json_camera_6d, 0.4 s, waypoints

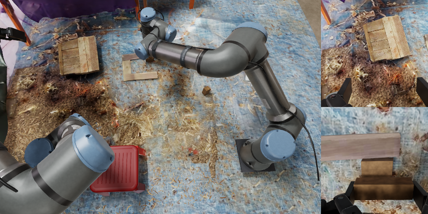R -60 -313 1208, 0 41 91, 99 -13 6, 78. L -541 -247 718, -3 -9 100, 100 -1 2, 88. Camera 1031, 0 -41 -91
{"right": {"position": [-0.060, -0.313, 1.208], "rotation": [-0.144, -0.902, 0.407, 0.990, -0.130, 0.064], "gripper": 0.078}, "left": {"position": [-0.541, -0.247, 0.718], "rotation": [-0.009, -0.995, -0.095, 1.000, -0.011, 0.025], "gripper": 0.088}}

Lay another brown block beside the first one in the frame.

{"right": {"position": [-0.080, -0.295, 1.210], "rotation": [-0.138, -0.902, 0.409, 0.990, -0.125, 0.060], "gripper": 0.038}, "left": {"position": [-0.541, -0.247, 0.718], "rotation": [-0.009, -0.995, -0.095, 1.000, -0.011, 0.025], "gripper": 0.088}}
